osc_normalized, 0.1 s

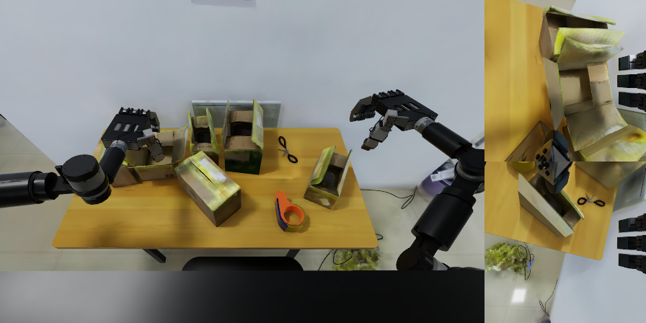R 569 -424 273, -17 7 -98, -90 40 19, 114, tips -111 -40 144, -162 -174 131, -136 -195 131, -109 -214 123. L 560 319 217, -9 1 -100, 79 61 -7, 114, tips -109 43 144, -160 173 129, -134 194 129, -107 213 121. Base. Head 0 54. Camera 42 2 860, 58 0 -81, 0 -100 0

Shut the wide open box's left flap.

[0.000, 0.000, 0.000, 0.000, 0.000, 0.000, -1.00, 0.000, 0.000, 0.000, 0.000, 0.000, 0.000, 0.000, 0.000, 0.000, 0.000, 0.000, 0.000, -0.020, 0.047, -0.033, 0.031, -0.047, -0.022, -1.00, 0.000, 0.000, 0.000, 0.000, 0.000, 0.000, 0.000, 0.000, 0.000, 0.000, 0.000, 0.000, 0.000, 0.000, 0.000, 0.000, 0.000]
